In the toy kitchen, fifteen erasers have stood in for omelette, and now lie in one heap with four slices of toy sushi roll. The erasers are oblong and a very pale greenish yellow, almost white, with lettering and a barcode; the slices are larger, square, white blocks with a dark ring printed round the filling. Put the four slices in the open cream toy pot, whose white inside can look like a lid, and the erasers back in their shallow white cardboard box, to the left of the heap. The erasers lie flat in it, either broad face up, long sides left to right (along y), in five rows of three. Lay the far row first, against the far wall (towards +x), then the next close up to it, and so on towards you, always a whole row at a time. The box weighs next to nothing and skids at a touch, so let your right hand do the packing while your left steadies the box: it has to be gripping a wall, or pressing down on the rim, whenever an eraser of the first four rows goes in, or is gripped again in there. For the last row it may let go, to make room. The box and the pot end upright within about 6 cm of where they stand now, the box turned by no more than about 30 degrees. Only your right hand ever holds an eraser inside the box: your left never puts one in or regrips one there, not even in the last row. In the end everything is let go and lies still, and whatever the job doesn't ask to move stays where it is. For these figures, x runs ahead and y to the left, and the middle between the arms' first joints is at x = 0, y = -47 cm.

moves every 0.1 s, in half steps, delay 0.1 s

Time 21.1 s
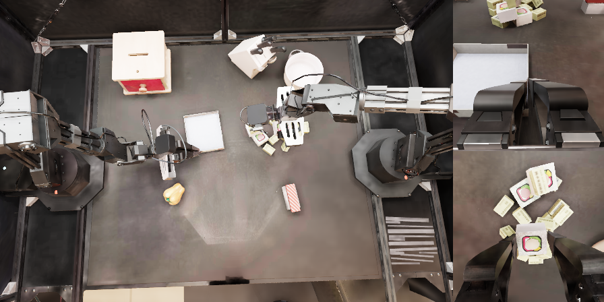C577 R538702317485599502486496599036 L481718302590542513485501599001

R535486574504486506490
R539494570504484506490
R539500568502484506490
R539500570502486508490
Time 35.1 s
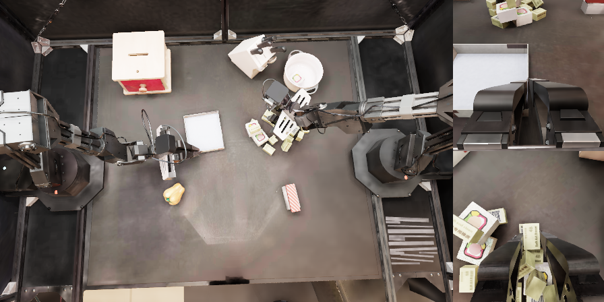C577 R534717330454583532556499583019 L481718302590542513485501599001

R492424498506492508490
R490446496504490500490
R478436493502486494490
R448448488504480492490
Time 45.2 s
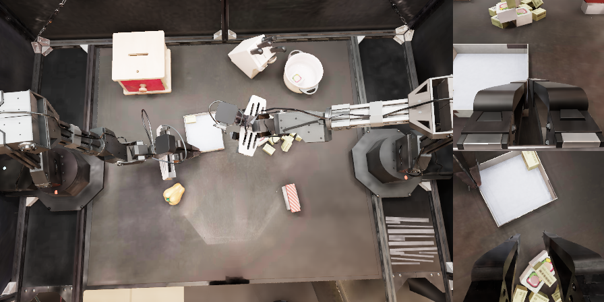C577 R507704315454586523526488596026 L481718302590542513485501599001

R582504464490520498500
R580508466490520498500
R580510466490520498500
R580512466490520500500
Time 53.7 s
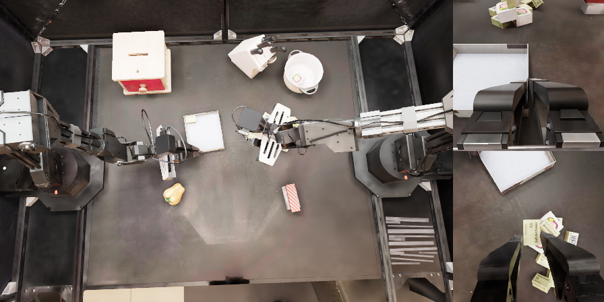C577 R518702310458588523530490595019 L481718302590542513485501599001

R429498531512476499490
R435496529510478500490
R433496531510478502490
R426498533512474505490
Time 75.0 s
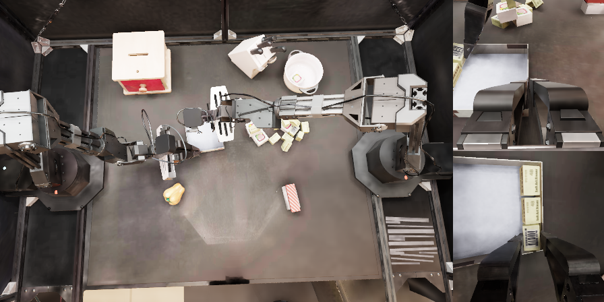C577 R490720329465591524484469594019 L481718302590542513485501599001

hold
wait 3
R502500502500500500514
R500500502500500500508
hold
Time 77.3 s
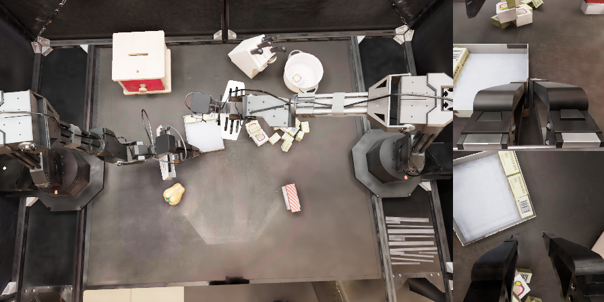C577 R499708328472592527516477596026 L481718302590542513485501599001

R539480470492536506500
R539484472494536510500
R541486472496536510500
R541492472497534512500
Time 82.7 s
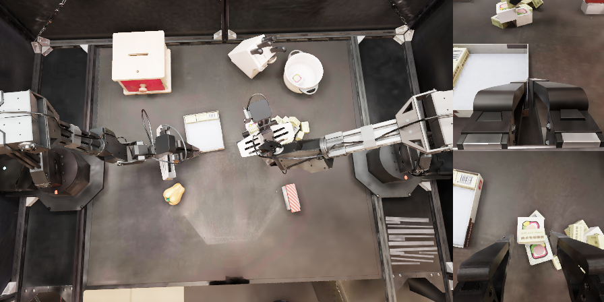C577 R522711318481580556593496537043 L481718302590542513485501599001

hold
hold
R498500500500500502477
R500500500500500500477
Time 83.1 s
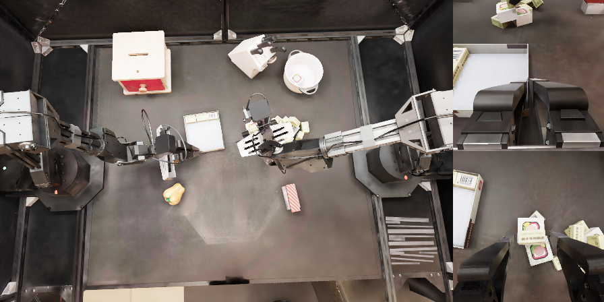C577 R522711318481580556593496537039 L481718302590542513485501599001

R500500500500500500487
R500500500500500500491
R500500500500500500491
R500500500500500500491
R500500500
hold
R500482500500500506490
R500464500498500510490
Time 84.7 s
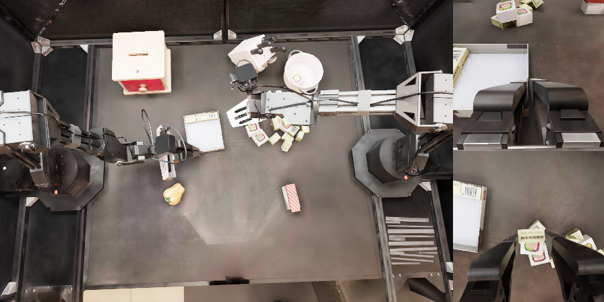C577 R517705327491597523592500539030 L481718302590542513485501599001

R477518527456502490490
R477522527458502490490
R479530525464500490490
R479530521470500493490
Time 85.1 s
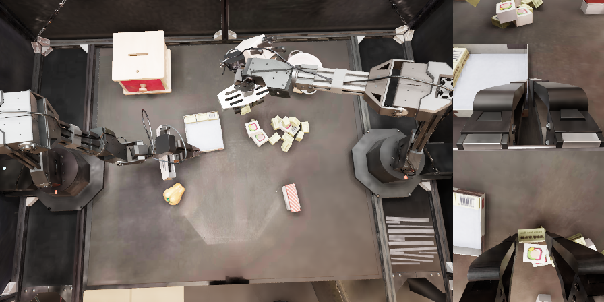C577 R514710333500600498592501538030 L481718302590542513485501599001

R481526515478500495490
R486522505486500497490
R488516499492500500490
R490512496
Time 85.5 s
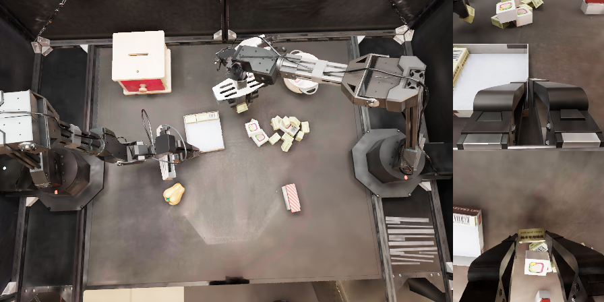C577 R513716336505599485593501538030 L481718302590542513485501599001

R492508496498500500490
R492506496
R492506498498500500490
R494506498
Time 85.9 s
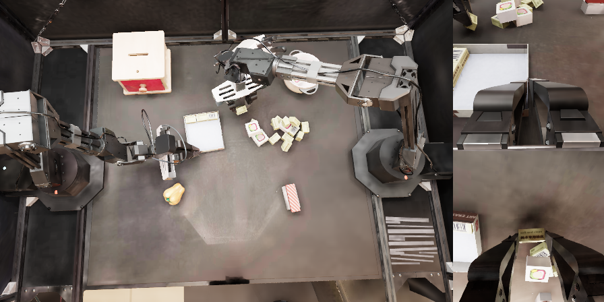C577 R513719335507598484593500538030 L481718302590542513485501599001

R494508496498500500490
R492502498
R490496498
R492492498
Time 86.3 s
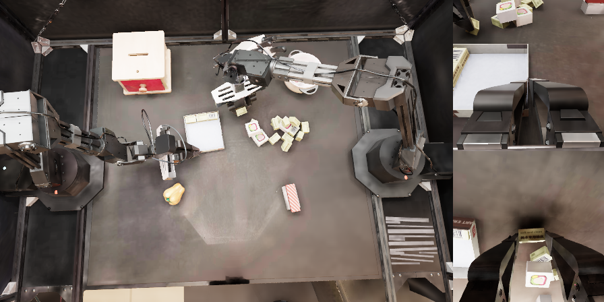C577 R513722335508598483593499538030 L481718302590542513485501599001

R492492498
R492492498
R492492498
R494492498
R494492498
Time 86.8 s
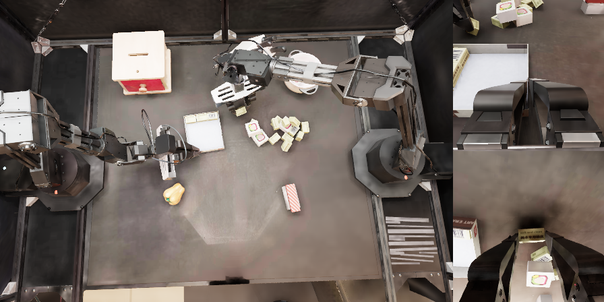C577 R512721335508598483593499538030 L481718302590542513485501599001

R498494500
R498494500
R498496500
R498496500
R498496500
R500496500
hold
R500496500
R500496500
hold
R500496500
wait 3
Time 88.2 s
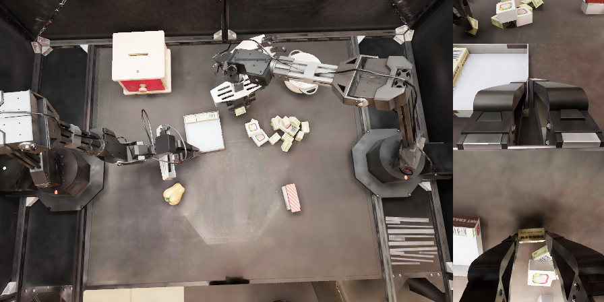C577 R512721335507598483593500538030 L481718302590542513485501599001

hold
R500500498500500500514
R500502500500500500510
R500500500500500500506
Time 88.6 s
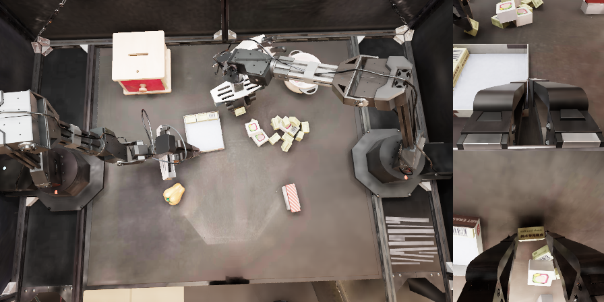C577 R512721335507598483593500538036 L481718302590542513485501599001

hold
hold
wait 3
R500480500502500502500
R500460500504500506500
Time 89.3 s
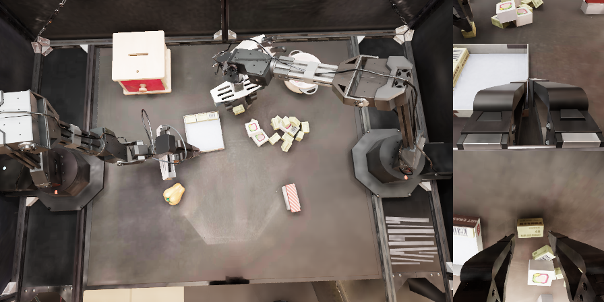C577 R512720335506598483593500538040 L481718302590542513485501599001

R515446477508504506500
R530442451508506502500
R533460441508506500500
R528482449506504498500
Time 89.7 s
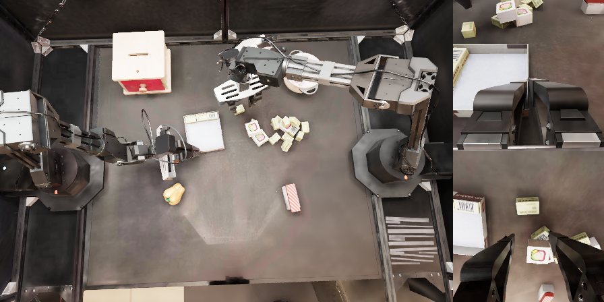C577 R514710331502599487594503535040 L481718302590542513485501599001

R526498463504504498500
R523502473502506498500
R517502479
R515504481502502498500
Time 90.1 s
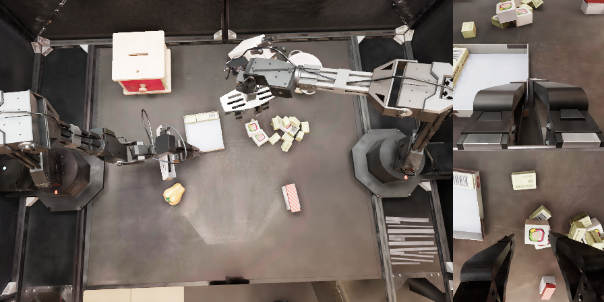C577 R517707325501599490594503533040 L481718302590542513485501599001

R515506483502502496500
R513506483
R515508485502504496500
R513508485
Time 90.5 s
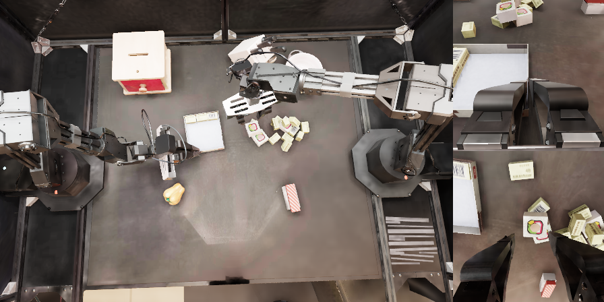C577 R519706322500600491595503532040 L481718302590542513485501599001

R511510488
R508510494
R506510498
R506510500
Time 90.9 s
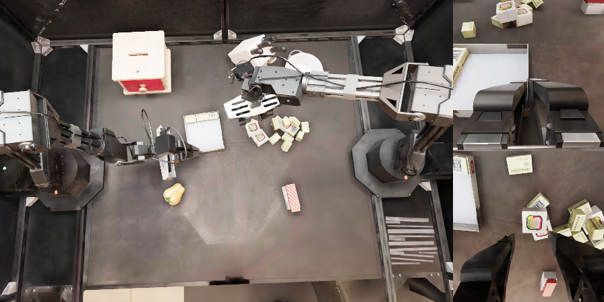C577 R520706320500600492595502531040 L481718302590542513485501599001

R506512500
R506512498
R504510498
R504508498
R502506498
R502506498
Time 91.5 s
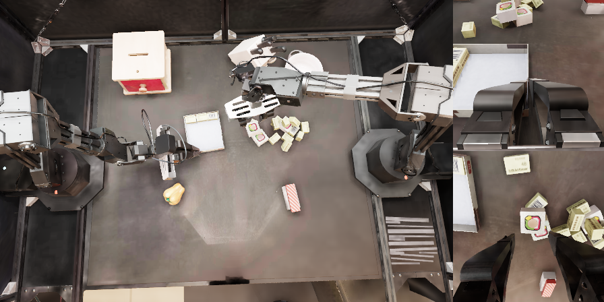C577 R520706320501600492595502531040 L481718302590542513485501599001

R500506500
R500506500
R500506500
hold
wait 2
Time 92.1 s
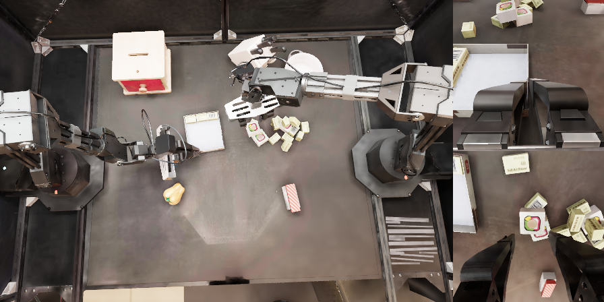C577 R520707320502600492595501531040 L481718302590542513485501599001

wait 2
R500510496500502498509
R502522492498504494509
R502528496498504492505
R502526500498502494500
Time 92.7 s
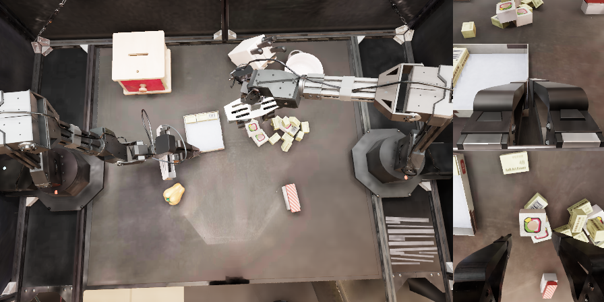C577 R521710320504600491595499530048 L481718302590542513485501599001

R500518504
R498514506498502498500
R498514506498502496500
R500514506
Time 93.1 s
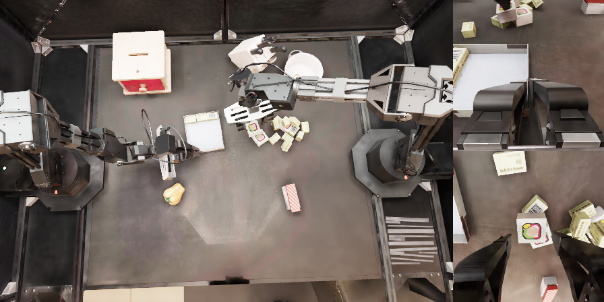C577 R521714319507599490595496530048 L481718302590542513485501599001

R498510506500502498500
R496510506500502498500
R496504508
R496500506
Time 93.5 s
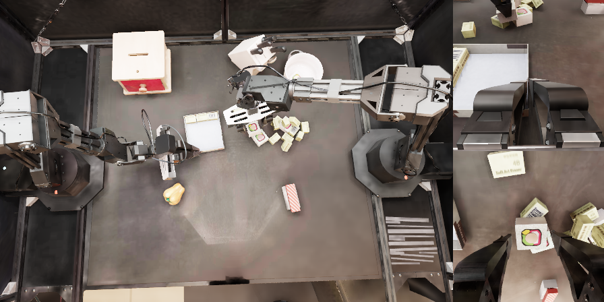C577 R522717319510599490595493530048 L481718302590542513485501599001

R496496506
R496494506
R496494506
R496496506
R496494506
R498496504
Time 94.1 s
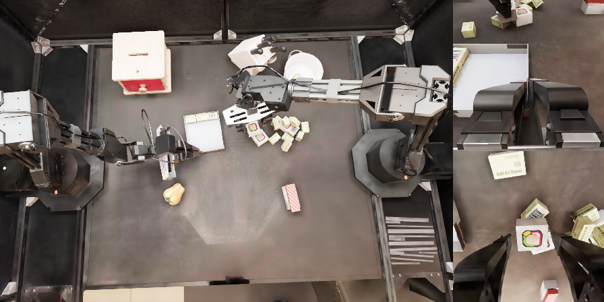C577 R521717319510599490595494529048 L481718302590542513485501599001

R498498502
hold
hold
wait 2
R500498502500502500477
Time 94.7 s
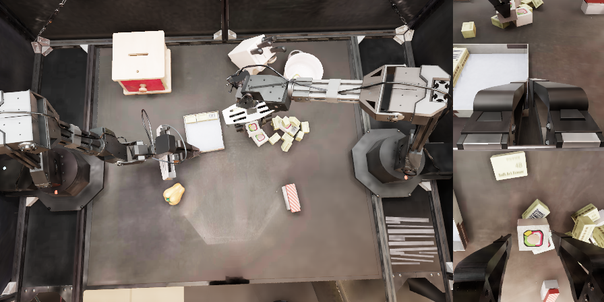C577 R521716320510599490595494529048 L481718302590542513485501599001

R502500500498500500477
R500500500500500500488
R500500500500500500491
R500500498500500500491
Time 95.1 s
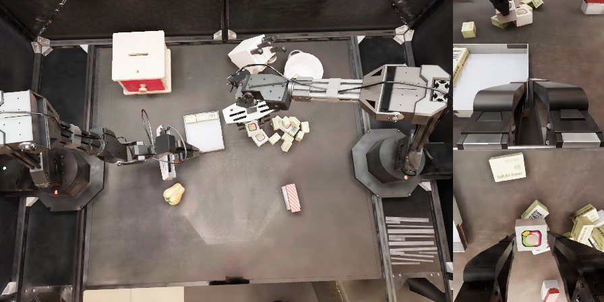C577 R521716320509599490596494528036 L481718302590542513485501599001

R500500498500500500490
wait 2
R500476500502500506490
R500454500503500512490
R514442511504484510490
R531446519504468504490
R545456528504458498490
R549460532506458498490
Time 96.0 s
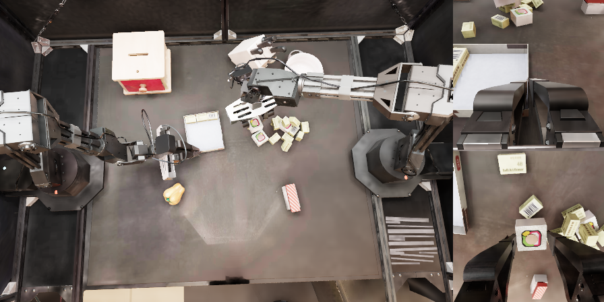C577 R523708322506599492591497541036 L481718302590542513485501599001

R551466532506458498490
R551472534506458498490
R552480536506458498490
R554486538506458500490
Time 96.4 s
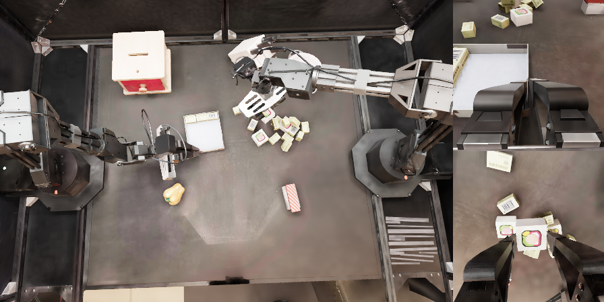C577 R530703328509600497577495564036 L481718302590542513485501599001

R554490538506456500490
R552494540506456500490
R552498538506458500490
R552500540506458500490
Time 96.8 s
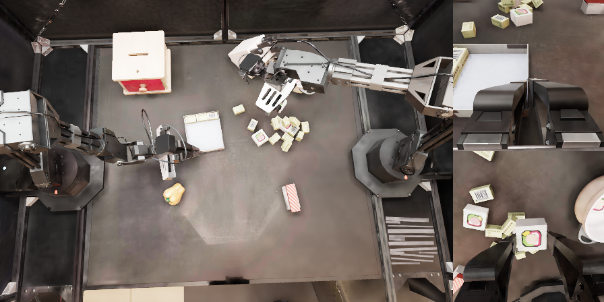C577 R539702334509600502555493583036 L481718302590542513485501599001

R550500542506458500490
R548500542504458502490
R548502542504458502490
R548500544506458502490
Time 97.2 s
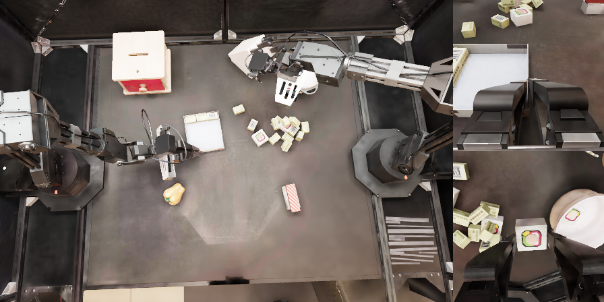C577 R547702342507600507530491595036 L481718302590542513485501599001

R546502542504458502490
R544502544504458502490
R544504544504460502490
R544504544504460502490
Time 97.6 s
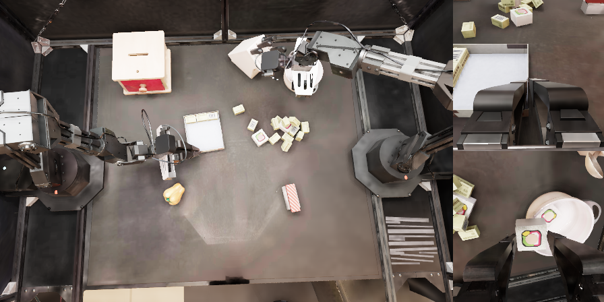C577 R554701350503599511502489599036 L481718302590542513485501599001

R542504544504460502490
R540506544502458504490
R538508540502462504490
R535510534500470504490
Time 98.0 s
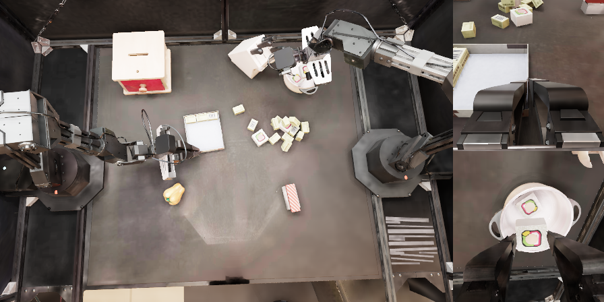C577 R560702359498599513475487596036 L481718302590542513485501599001

R527508525500476504490
R516508511500486502490
R514508507500488502490
R512510507498486502490
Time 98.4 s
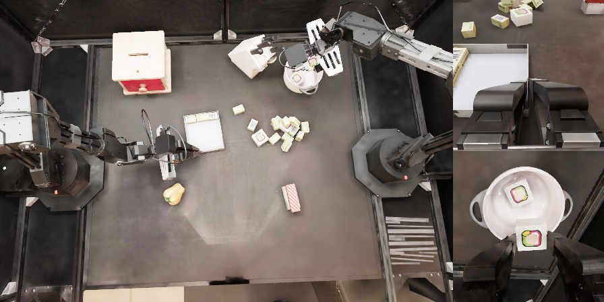C577 R564702364494599514462485591036 L481718302590542513485501599001

R514510509498488502490
R516512509498490500490
R514514507498490500490
R514516507496488500490
